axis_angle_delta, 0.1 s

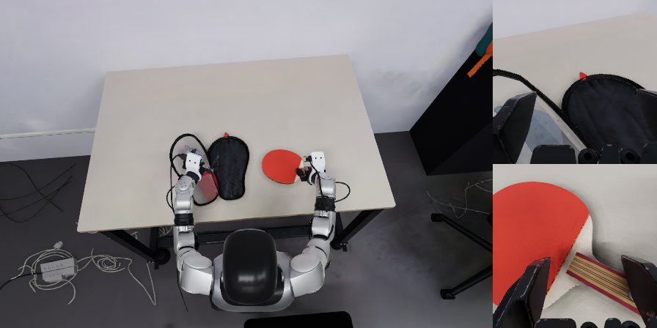R 423 -207 33, 68 25 -69, 15 -97 -21, 61. L 445 167 116, 92 -33 -20, -34 -94 -2, 85. Camera -102 -7 1072, 47 2 -88, 1 -100 -2

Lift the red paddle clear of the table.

right position: -3.1 1.8 -0.5; rotation: 0.21 0.58 0.78 9.4; gripper: 6.0
